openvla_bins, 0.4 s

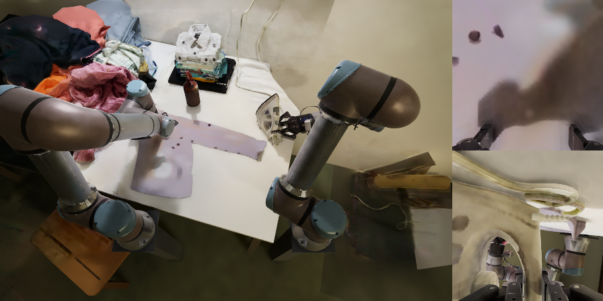R 207 -93 1130, -98 20 -1, 19 93 -31, 23. L -331 -92 1241, 2 46 89, -92 37 -17, 87. Camera 1053, -2 -47 -88

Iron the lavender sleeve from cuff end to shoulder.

127 115 104 128 128 128 0 128 128 128 128 128 128 255
